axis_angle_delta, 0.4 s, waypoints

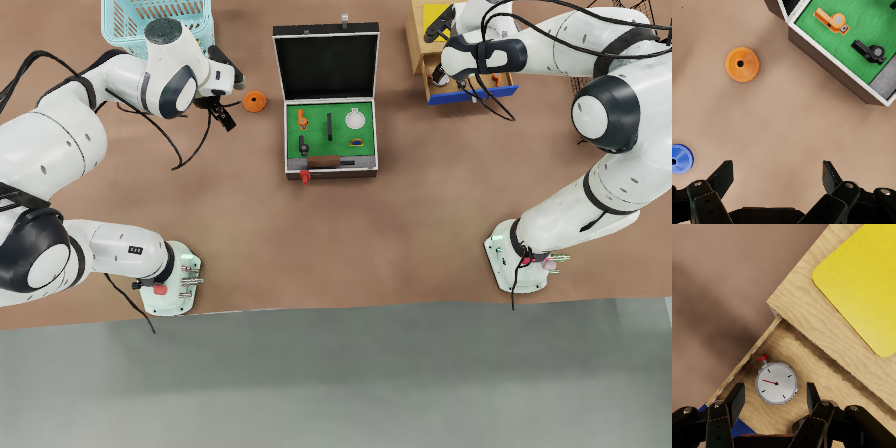R 520 -347 113, 8 6 -100, 69 -72 1, 65. L 362 309 216, 0 0 -100, -79 -61 0, 89. Camera -156 16 1217, 20 0 -98, -6 -100 -1

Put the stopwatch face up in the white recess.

right position: 0.0 0.1 -3.0; rotation: 0.42 0.81 -0.42 0.1; gripper: 6.4
left position: 0.0 0.0 0.0
